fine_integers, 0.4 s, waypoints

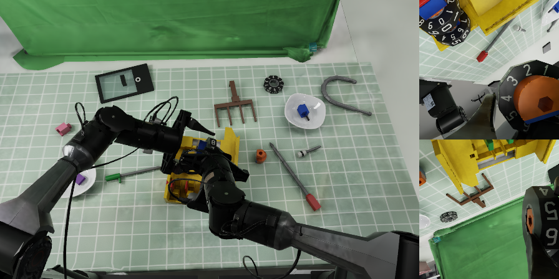R 275 -6 228, 76 9 -65, 17 93 34, 16. L 290 16 212, 4 -81 -59, 79 -33 51, 76. Camera -1 -1 860, 44 0 -90, 0 -100 0
27491,-649,22807,3814,22627,3040,1587,28958,1597,21247,19982,10161,-4635,7614

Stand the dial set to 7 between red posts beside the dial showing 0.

27506,-579,23050,3843,22613,3113,0,28848,5401,23957,19926,10192,-4488,7726
